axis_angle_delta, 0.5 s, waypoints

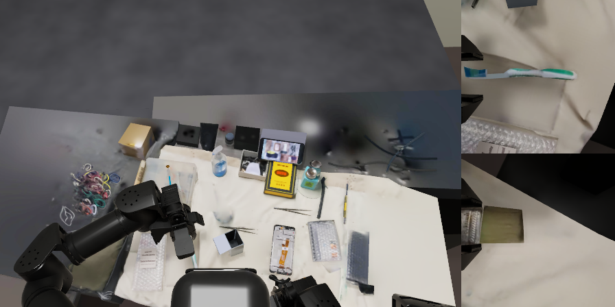R 133 -172 13, -4 14 -99, 95 31 1, 39. L 330 110 89, -19 -5 -98, -24 97 0, 38. Camera 48 -14 1179, 46 -2 -89, -4 -100 1

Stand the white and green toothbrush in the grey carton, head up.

right position: 0.9 0.0 2.8; rotation: 0.98 -0.12 -0.18 0.2; gripper: 0.0
left position: 0.0 0.0 0.0; gripper: 3.8
